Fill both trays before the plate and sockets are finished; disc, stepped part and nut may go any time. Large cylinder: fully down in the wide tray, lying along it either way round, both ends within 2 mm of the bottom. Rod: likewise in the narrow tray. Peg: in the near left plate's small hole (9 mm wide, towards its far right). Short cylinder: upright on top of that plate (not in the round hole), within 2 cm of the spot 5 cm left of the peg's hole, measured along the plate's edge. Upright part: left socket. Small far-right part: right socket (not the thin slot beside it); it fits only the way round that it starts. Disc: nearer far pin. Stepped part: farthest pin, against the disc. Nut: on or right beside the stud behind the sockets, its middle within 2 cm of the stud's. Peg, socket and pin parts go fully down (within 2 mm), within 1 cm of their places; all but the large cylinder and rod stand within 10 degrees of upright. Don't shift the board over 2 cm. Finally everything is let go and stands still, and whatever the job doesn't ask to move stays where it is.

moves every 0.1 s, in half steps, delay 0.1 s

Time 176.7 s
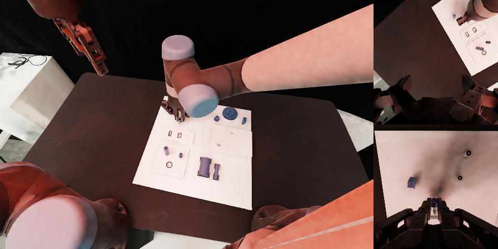C558 R497629335500600500598500479011 L447562328499600502571502430085

R502510498
R502508498
R502506498
R502506498
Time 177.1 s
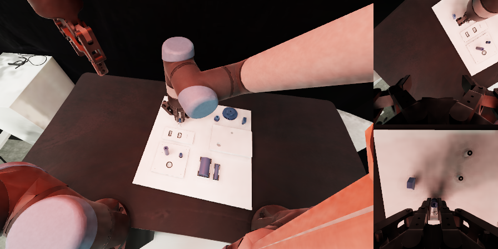C558 R497630335500600500598500479011 L447562328499600502571502430085

R502506498
R502506498
R502506498
R502504498
R503504496
R503502496
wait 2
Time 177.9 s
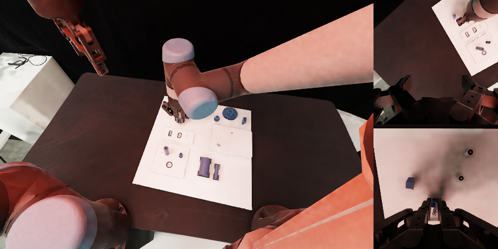C558 R497630335500600500598500479011 L447562328499600502571502430085

hold
R502502500500500500514
R500500500500500500513
R500500500500500500513
hold
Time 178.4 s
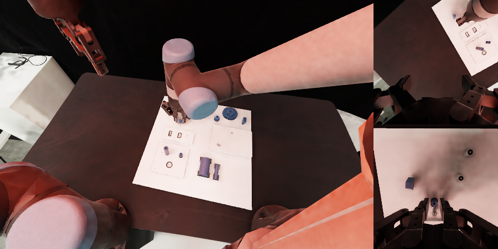C558 R497631335500600500598500479025 L447562328499600502571502430085

R502492500
R500484500
R500476500
R500474502
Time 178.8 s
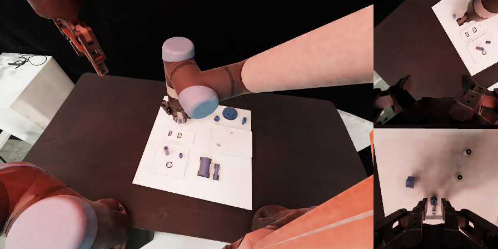C558 R497629335500600500598500479025 L447562328499600502571502430085

R489456519
R477440535
R479454529
R490480513
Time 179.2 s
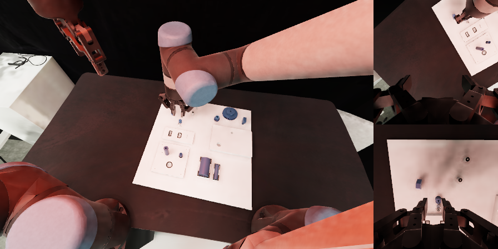C558 R494620339500600500598500479025 L447562328499600502571502430085

hold
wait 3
R490506515500506500500
R469520542500518500500
R462528551500522500500
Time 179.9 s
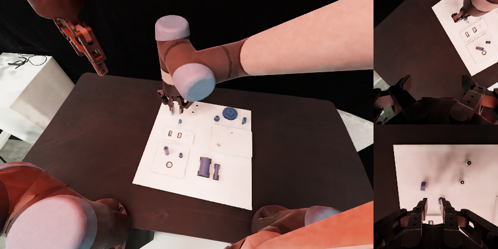C558 R493621340500600500597500477025 L447562328499600502571502430085

R475520535500514500500
R493508509
hold
hold
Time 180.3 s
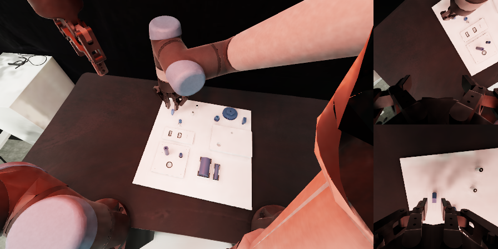C558 R489624346500600500595500469025 L447562328499600502571502430085

hold
R500508500
R500512500500502500500
R500514498
R500512498500504500500
R500512498
R500512498
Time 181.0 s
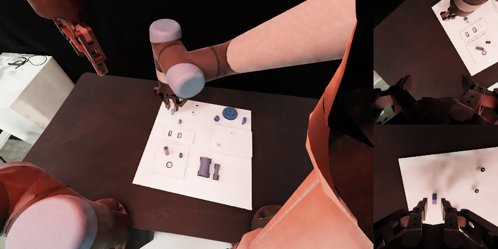C558 R489625346500600500595500468025 L447562328499600502571502430085

R501510496
R501510496
R500510498
R500510498
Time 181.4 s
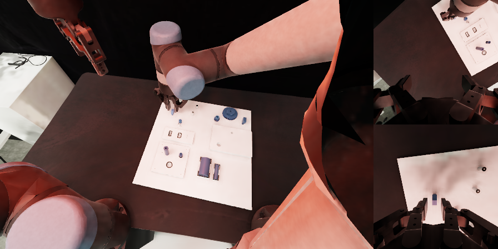C558 R489627346500600500595500468025 L447562328499600502571502430085

R500510498
R502510498
R502510498
R500508498
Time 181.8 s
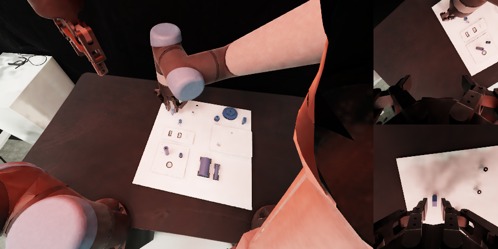C558 R489627346500600500595500468025 L447562328499600502571502430085

R500508498
R500508498
R502508498
R502508498
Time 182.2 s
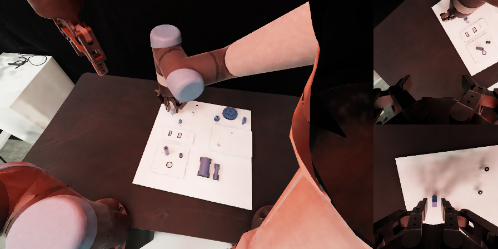C558 R489628346500600500595500468025 L447562328499600502571502430085

R502508498
R502506498500502500476
R502504498500502500476
R502504498498502500479
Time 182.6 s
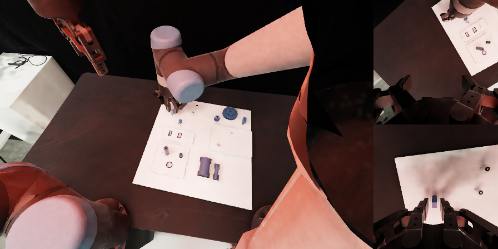C558 R489629346500600500594501467008 L447562328499600502571502430085

R500502500498500500492
R500502500500500500492
R502502500500500500492
hold
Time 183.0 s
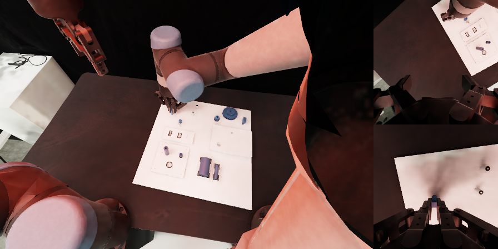C558 R489629346500600500594501467009 L447562328499600502571502430085

hold
hold
hold
R500494500
R500488502
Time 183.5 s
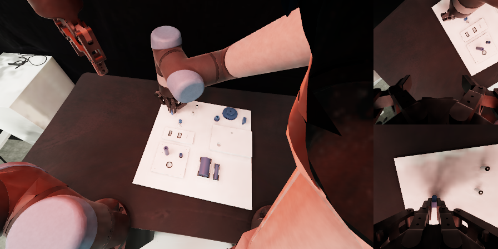C558 R489629346500600500594500467009 L447562328499600502571502430085

R500480502
R500478502
R499458482
R498440461
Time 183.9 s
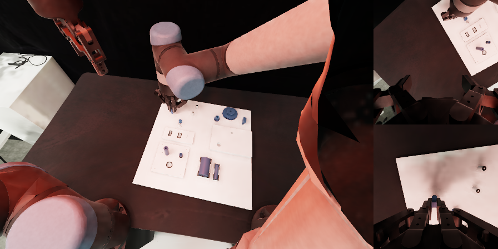C558 R489625345500600499594500467009 L447562328499600502571502430085

R497452467
R498478486
hold
hold
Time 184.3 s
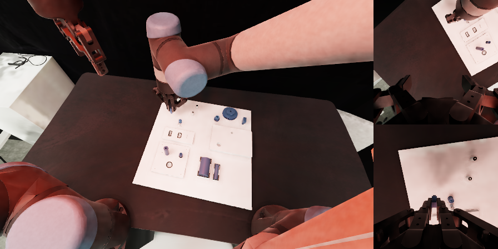C558 R489619341500600500594500467009 L447562328499600502571502430085

hold
R494508459500492500492
R489528381500478500492
R490534351500472500492
R494522402502482500492
R498504473502494500492
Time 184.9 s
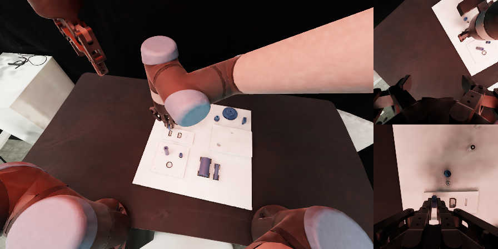C558 R488624322500600499598500478009 L447562328499600502571502430085

hold
hold
hold
R502504500498500514492
R502508498494500527492
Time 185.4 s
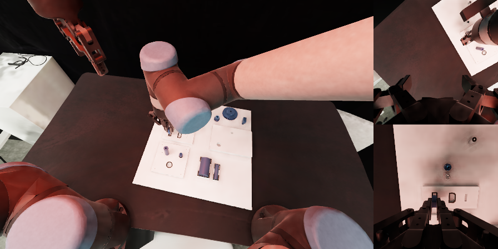C558 R488624321499600500598501479009 L447562328499600502571502430085

R504510499492500537492
R506508501492500537492
R506504501496500524492
R504504501498500512492
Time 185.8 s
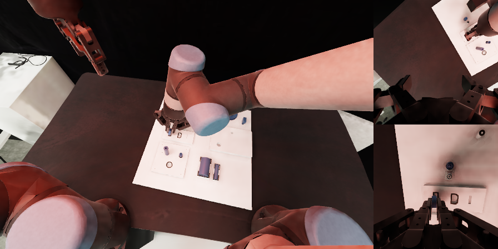C558 R489626321478598495596520479009 L447562328499600502571502430085

R500504500499500506492
R502506500
R500506500
R502506500
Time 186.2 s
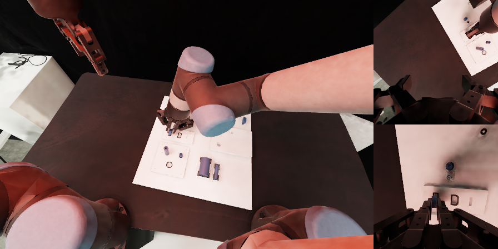C558 R489626321474596495595525479009 L447562328499600502571502430085

R504504503
R504504503
R504504503
R504504503
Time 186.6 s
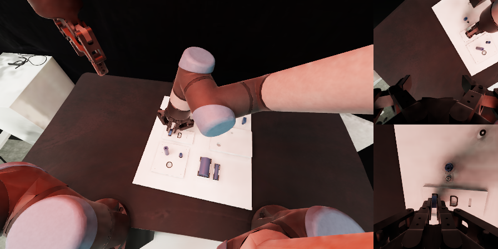C558 R489627321474596495595525479009 L447562328499600502571502430085

R506504503
R502504500501500494492
R502504500501500490492
R500504502502500486492
R500506502502500486492
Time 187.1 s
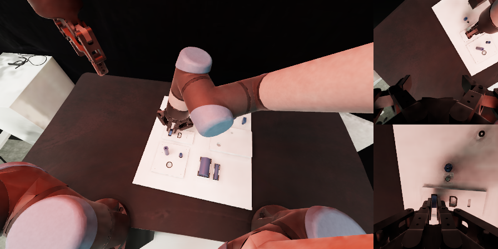C558 R489627321477597496595521479009 L447562328499600502571502430085

R498506500502500486492
R498504500502500488492
R498504500502502488492
R498504502502502486492
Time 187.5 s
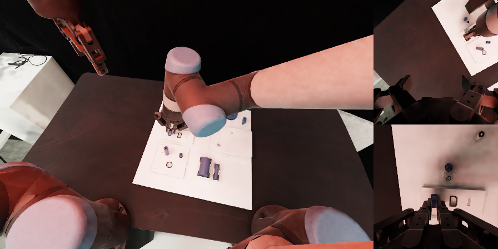C558 R489627321486599497597514480009 L447562328499600502571502430085

R498506500502500486492
R496504499502500486492
R496506499502500486492
R496506499502500486492
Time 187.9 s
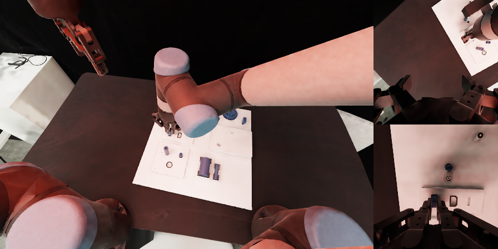C558 R488628321494600499598505479009 L447562328499600502571502430085

R498506500502500486492
R498504500501500492492
hold
hold
